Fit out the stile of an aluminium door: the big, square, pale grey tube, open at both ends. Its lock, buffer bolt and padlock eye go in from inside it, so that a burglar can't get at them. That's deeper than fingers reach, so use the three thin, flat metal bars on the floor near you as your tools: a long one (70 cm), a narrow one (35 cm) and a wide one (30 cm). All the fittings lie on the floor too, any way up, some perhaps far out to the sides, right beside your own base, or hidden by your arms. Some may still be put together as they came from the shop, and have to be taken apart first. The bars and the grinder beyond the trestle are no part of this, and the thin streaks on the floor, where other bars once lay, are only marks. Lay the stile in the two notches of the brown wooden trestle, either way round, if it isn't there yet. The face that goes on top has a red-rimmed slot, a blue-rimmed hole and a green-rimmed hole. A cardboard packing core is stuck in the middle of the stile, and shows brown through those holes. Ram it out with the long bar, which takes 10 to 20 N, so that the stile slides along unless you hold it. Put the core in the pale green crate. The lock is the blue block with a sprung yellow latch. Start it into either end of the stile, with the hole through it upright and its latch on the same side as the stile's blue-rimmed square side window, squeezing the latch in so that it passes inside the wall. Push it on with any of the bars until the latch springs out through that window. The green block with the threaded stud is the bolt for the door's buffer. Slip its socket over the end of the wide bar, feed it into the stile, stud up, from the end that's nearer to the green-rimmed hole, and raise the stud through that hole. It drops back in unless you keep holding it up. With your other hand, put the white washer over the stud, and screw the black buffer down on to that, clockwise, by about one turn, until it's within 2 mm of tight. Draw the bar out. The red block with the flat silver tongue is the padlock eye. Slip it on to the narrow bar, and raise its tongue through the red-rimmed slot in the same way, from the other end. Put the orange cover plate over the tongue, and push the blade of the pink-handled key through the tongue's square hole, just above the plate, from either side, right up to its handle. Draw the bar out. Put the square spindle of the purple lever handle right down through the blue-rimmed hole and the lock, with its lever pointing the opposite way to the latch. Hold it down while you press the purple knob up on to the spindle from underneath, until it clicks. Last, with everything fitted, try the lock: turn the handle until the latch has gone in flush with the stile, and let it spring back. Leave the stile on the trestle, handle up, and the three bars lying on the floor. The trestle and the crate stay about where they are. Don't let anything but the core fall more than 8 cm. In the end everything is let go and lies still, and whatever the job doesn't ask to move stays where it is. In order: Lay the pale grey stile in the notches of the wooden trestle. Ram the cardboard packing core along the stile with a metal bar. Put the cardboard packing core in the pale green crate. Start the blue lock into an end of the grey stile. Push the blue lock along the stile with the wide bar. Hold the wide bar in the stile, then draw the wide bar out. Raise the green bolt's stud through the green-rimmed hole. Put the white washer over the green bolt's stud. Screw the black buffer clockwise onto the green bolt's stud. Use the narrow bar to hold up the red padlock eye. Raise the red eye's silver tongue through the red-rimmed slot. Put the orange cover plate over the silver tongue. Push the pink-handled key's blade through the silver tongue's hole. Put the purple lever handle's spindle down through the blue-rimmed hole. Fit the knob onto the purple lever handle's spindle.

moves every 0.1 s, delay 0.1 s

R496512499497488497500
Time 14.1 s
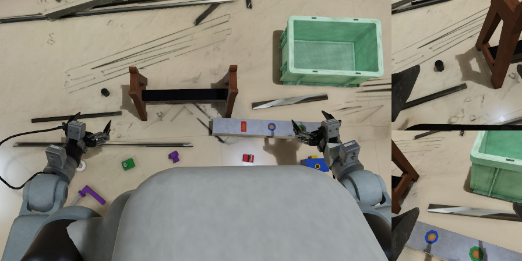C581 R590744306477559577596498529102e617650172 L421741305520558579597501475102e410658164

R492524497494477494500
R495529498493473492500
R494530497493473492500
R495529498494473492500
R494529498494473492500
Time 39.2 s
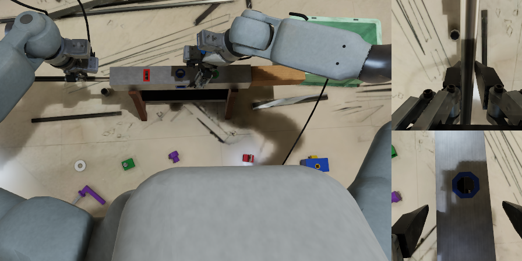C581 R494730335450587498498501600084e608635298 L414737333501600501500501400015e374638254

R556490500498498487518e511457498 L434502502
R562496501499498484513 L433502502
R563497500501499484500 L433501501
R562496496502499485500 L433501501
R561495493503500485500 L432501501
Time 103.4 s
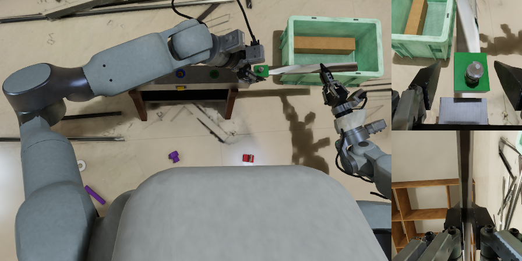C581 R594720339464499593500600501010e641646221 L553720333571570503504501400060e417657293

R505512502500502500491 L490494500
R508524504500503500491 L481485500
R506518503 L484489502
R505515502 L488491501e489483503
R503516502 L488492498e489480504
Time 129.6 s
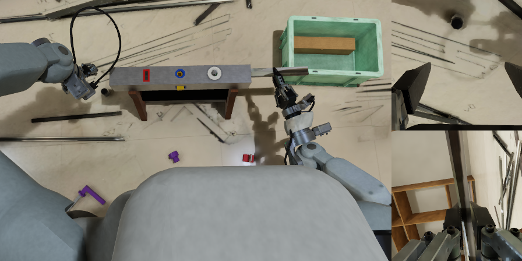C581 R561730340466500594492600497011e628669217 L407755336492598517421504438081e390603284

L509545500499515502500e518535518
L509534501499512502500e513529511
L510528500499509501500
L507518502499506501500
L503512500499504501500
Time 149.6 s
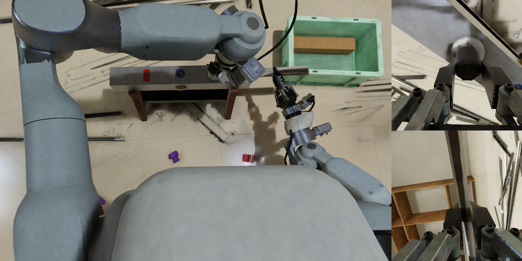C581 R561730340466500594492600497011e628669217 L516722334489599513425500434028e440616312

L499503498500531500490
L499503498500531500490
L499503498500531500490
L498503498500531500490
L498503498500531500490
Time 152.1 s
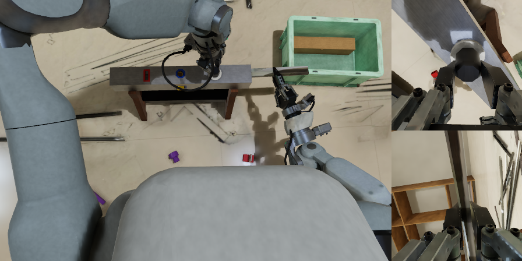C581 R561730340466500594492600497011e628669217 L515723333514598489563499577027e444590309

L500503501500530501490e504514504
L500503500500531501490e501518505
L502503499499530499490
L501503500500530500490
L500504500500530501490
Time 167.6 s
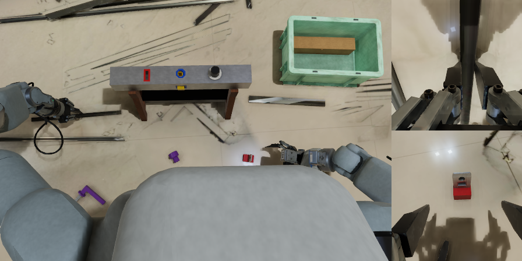C581 R563785273430571507510500599082e636657221 L388799315526596503492499600014e389645276

L498501498
L498501498
L499501497
R490509501500500501470 L499487498
R482517501500501501470 L499477498
R480518502500502501479 L499473502
R489512502500501500495 L502482502
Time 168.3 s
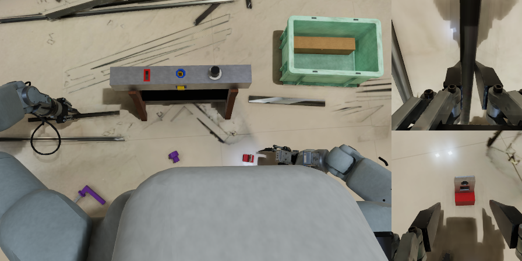C581 R558790273429570507511501599056e633662220 L388793314526597503492499600014e386641275

R492510503 L502492501
R492509503 L500497500
R491508502 L498498500
R494507503 L497499501
R496506503 L498499501
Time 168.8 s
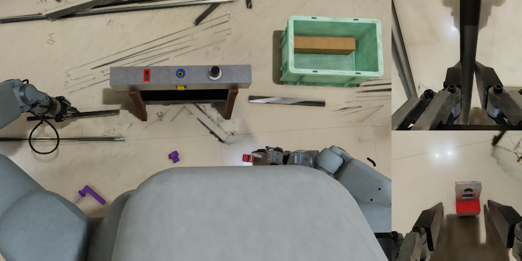C581 R554794273429570507511501599053e630667221 L389790314526596503492499600014e384637274

R496505502 L498499501
R495505502
R495505502
R496504502
R499502502500500500460
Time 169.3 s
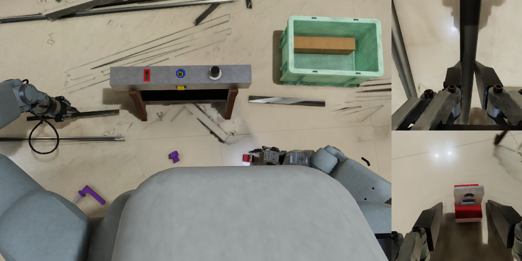C581 R551797273429570507511501599053e628670221 L389790315526596503492499600014e384637274

R500501502500500500460
R500500502500500500460
R499500501500500500474
R500500501500500500474
R500500501500500500474
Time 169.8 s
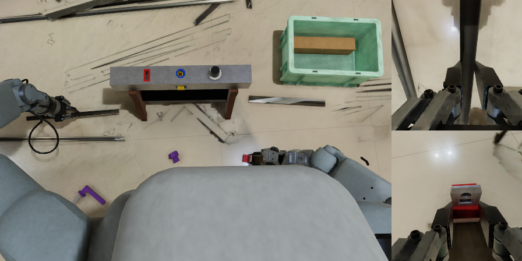C581 R551797274429570507511501599028e628670221 L388790315526596503492499600014e384636274

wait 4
R498482501 L494481510500503503490
R496463502 L489463520499506505490
R474456509498500500490 L489450531502507504490
R453459514495500500490 L491448529503507504490
R440456517495498502490 L491447523503505503490
R443457520496498502490 L495446522504505502490
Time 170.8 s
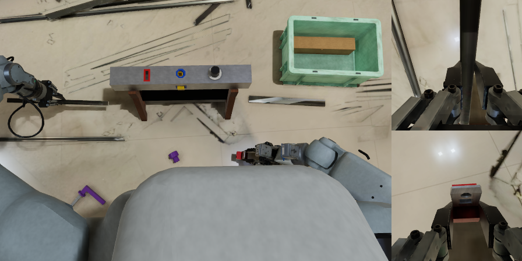C581 R540783276431573503512507599028e632665222 L381770324518598500503499600014e380623271

R445456522497498502490 L497445518504503502490
R447455521497497502490 L501444516504502501490
R449454522497497502490 L508443512503500498490e491469479
R450453523497496503490e482521521 L513442510502499497490e492471479
R452452524498495503490e480522526 L517448504500498496490
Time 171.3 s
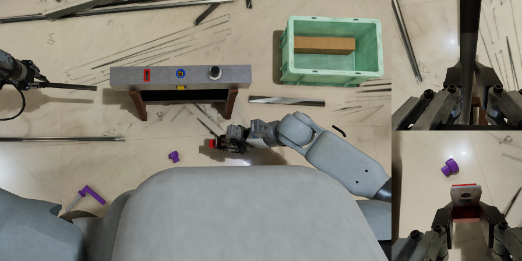C581 R517764284431572495509516598028e627671229 L379745330516599504506495600014e375608262

R455452528499495503490 L523453502498496494490
R457453529500494504490 L523465499497496494490
R457455528500494504490 L520474501498497495490
R458458531500494503490 L514485499498498496490
R458459533501494503490 L509491501e502492502
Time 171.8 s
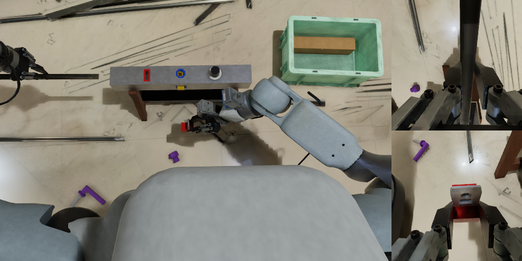C581 R491740296428568484497521598028e613681248 L389724330524597501499499600014e372602253

R457464536503495502490 L504495501e503492503
R456468537504495501490 L502497500
R454475538506496501490 L502498500
R453480540507498500490 L503499501500500499490
R454488537507501499490e463493538 L502499501
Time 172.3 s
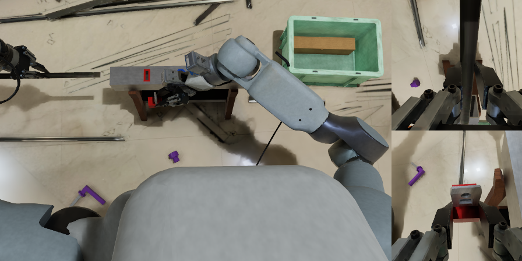C581 R467723313428566481488515598028e594683271 L390722330525597501499499600014e373600253

R455493536507503498490e464492533
R462500529506503497490 Le503494505
R466501526506504498490 Le503493505
R474503520504504498490
R480503515503503498490
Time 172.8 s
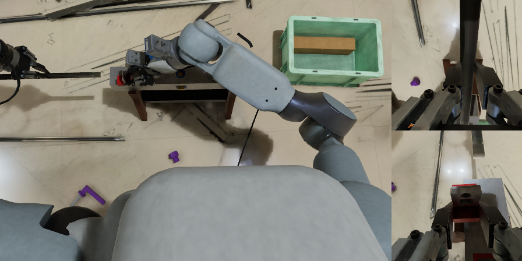C581 R446721327428569493494504600028e577680284 L391722329526597501498500600014e373598254

R489504512504501497490e492488515 L501499502
R492502506 L501499502
R497501503
R499500502
hold
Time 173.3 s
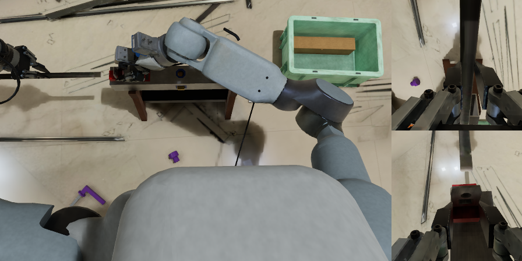C581 R441722331430571497496501600028e573675291 L391722330526597501498500600014e373598254

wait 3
R494499501
R489499502500501501490
R487499502
R488500502e495492509
R489500502e497489511
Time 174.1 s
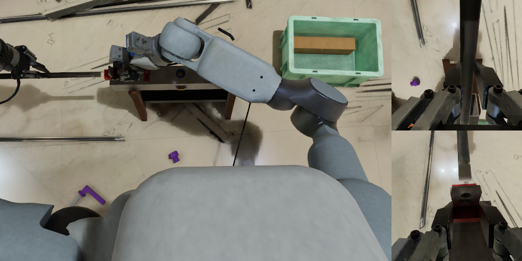C581 R436721331429570497497501600028e570675291 L391722330526597501499499600014e373598254

R493501503
R493501501
R493501500
R493500500e500489510
R493500500e501485512
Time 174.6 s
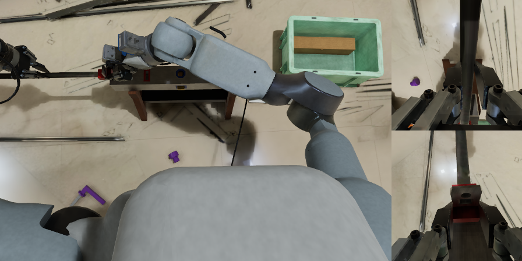C581 R432721332429570497497501600028e568672294 L391722330526597501499499600014e373598254

R496501501
R498501501
hold
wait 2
R496500500
R492500500
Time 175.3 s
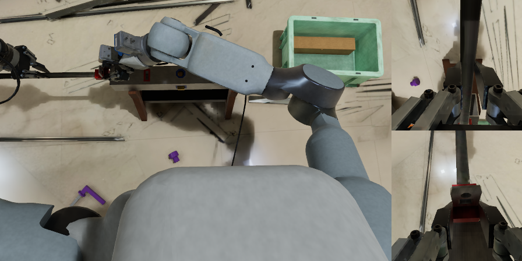C581 R430721332429570497497501600028e567668297 L391722330526597501499499600014e373598254

R491500500
R495501500e500488509
R496501500e501485511
R496501501
R494501501
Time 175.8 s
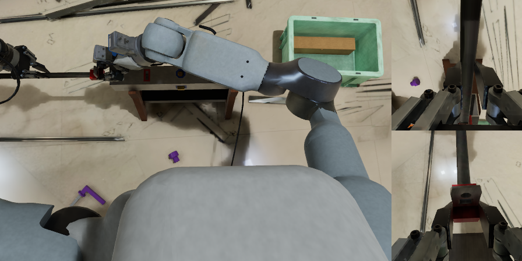C581 R427721331429570497497501600028e565665300 L391722330526597501499499600014e373598254

R493500500
R496500500e500486509
R498500500e502487508
R500499500 L503499500
L502500500
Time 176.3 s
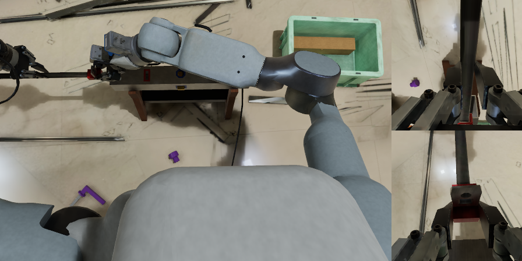C581 R425722332429571497498501600028e563661302 L390722330525597501498499600014e373598254

L502500500
L502500500
L502499500
L502499500
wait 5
R499500499501500501526
R499500499501500501526
R500501499500500500522
R502503502499501499507 L494502500
R502503502 L495502500
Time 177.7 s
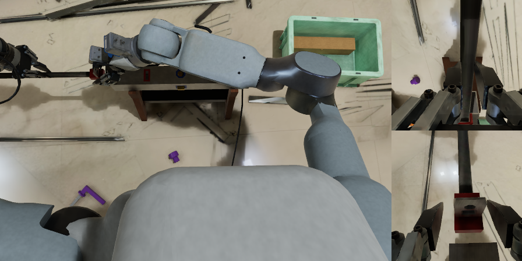C581 R424721331428569498497500600052e564661302 L392721330527596501499499600014e373598255

R503503502 L496501500
R503503502 L497501500
R512494501 L495514501
R520485501 L494525502
R516488503 L494520499
R512491502e513480509 L495518498
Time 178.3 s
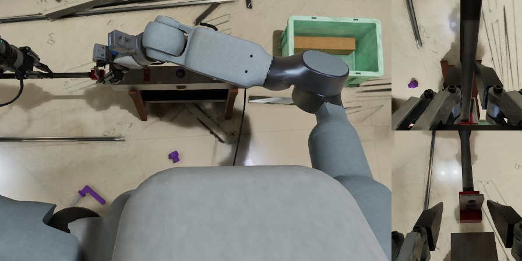C581 R428717331428570498497500600052e567660303 L391727331527596501499499600014e374599258

R513493500e514476511 L497519501
R516494505 L497520498
R509498503 L496512498
R506500501 L497510499
R506501502e504482508 L497511500
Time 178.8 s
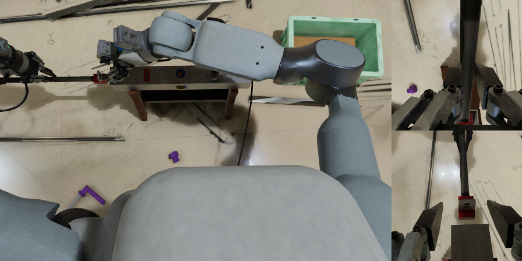C581 R431713331428569497497500600052e572653306 L391734331526596501499499600014e376602262

R505501503e504477510 L497511499
R507503505 L497510499
R506503503 L497509500
R505502502 L497509499
R505501502e502483506 L497509499
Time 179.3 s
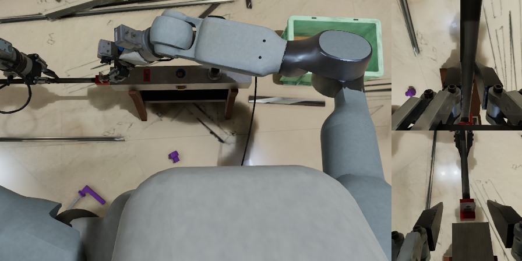C581 R432712331428569497497501600052e573647308 L391738331526596501499499600014e377603264

R505502503e501479507 L497506499
R506504505 L497503500
R505504503 L497502500
R503503503 L498502500
R503503503 L497502500
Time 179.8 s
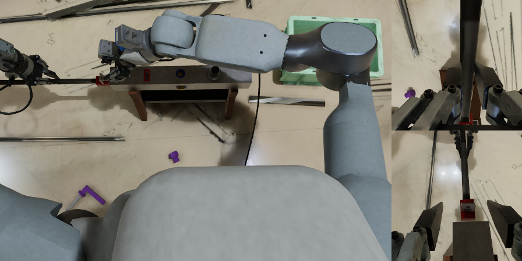C581 R432712331428570497497501600052e573643310 L391740331526596501499499600014e377604265

R503503503 L497501500
R503503503 L497501500
R503502503 L498501499
R503502503 L498501499
R502502502 L497501499
R502502502 L497501500
R502502502 L497501500
R502502502 L497501500
R502501502 L497501500
R502501501 L497501500
L498501499
L498501499
hold
R521504489501494499540 L504502500
R541508477502488498540 L510502501
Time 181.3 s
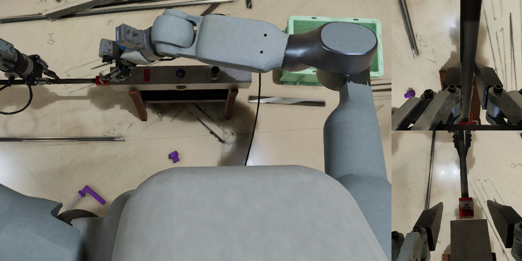C581 R434713331429570496496500600058e575642310 L390740331526597501498499600014e377604266

R550511473502487498533 L516502500
R547510470502486499514 L517502499
R547510470502486498500 L510507499
R548511472502486498500 L504511499
R550512470502485499500 L501509498
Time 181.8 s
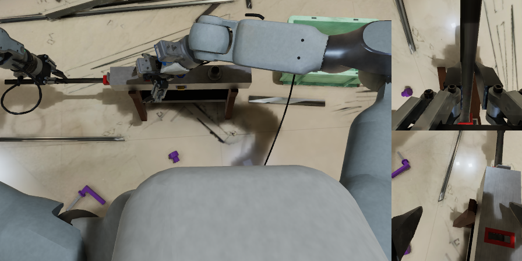C581 R459718319433573483472497596096e592635307 L396742332526597501499499600014e378604267

R554515468501485498500 L501503499
R555516467501485498500 L507501499
R554516467502484498500 L514501499
R555517467502484498500 L515500499
R554517468502485498500e527502479 L512499499
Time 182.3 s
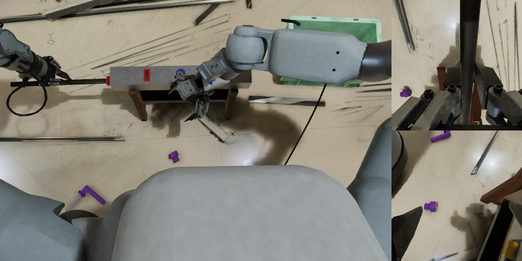C581 R488726305443575468446495584096e607630300 L399743331526597501498499600014e379605269

R554519469502485498500e526505477 L507499500
R551518467501485499500 L505499500
R552519467501485498500 L503500501
R553521467501485498500 L502500501
R553521468501485498500
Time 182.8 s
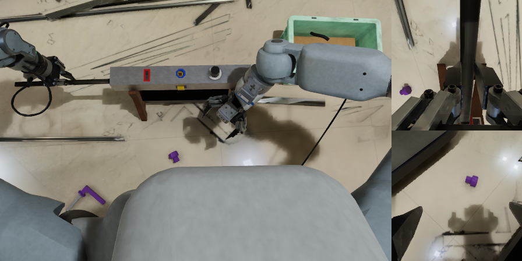C581 R517736290456579457424493565096e620630290 L402743331526597501499499600014e379604269

R553522468501486498500e518505477 L501500500
R552523467501486498500e518508475
R550523467501486499500
R550523468501485499500
R551525467501486498500
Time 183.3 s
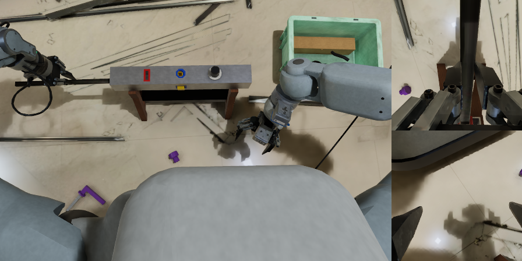C581 R542747278470582451411494544096e628630280 L402743332526597501498499600014e379604269

R551526468501486498500
R551526467500486498500
R550527468500486498500e510508479
R551527469501487498500e509508478
R549528469501487499500
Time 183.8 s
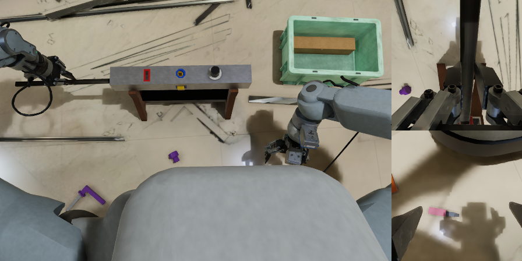C581 R573762263489585448401496515096e634632270 L402743331526597501498499600014e379604269

R550528469501487499500
R547527469500488498500
R545526470500488498500
R538523474500489499500
R535520476500492498500e498501503
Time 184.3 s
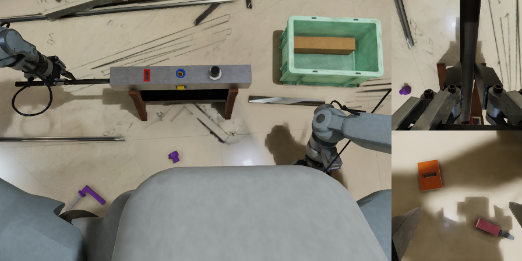C581 R597776251503587450400498491096e637635263 L402743331526597501498499600014e379604269

R527516482500494498500e496499509
R523512487500494499500
R514509494500496500500
R508506495500498499500
R503503497e496498511
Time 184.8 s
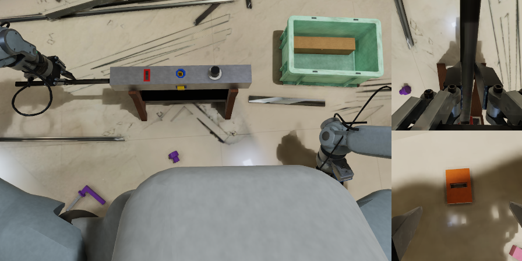C581 R609783244509587451402500482096e637635264 L402743331526597501498499600014e379604269

Re496497511
hold
hold
hold
hold
